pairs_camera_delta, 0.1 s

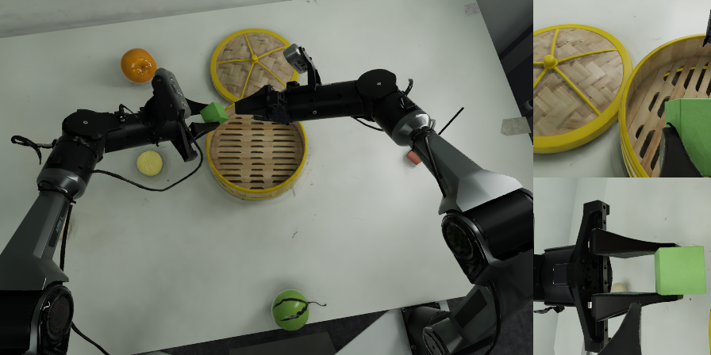R -28 -124 625, -92 4 38, 38 -2 92, 69. L -111 -114 648, 72 -25 65, 44 89 -15, 31. Camera 748, 0 -27 -96

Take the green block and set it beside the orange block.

R: position x=-28 y=+0 z=+10 rotation rx=+0.8 ry=-0.3 rz=-0.5 grip=-1 | L: position x=+0 y=+0 z=+0 grip=-31
